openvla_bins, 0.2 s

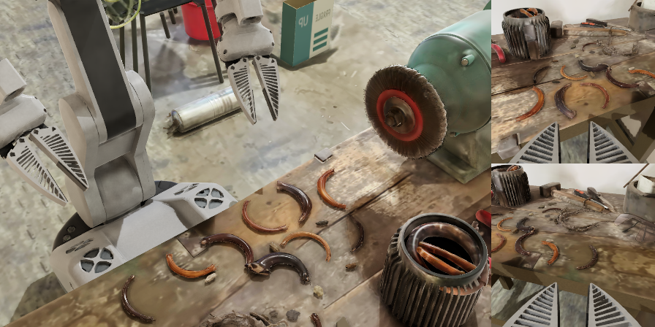R -271 40 924, 64 77 2, -63 53 -56, 32. L 32 -90 1077, 23 96 -18, -96 19 -20, 32. Base. Camera 770, 0 -73 -69

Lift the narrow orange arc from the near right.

128 128 128 128 128 128 72 128 128 128 128 128 128 72 135 132 127
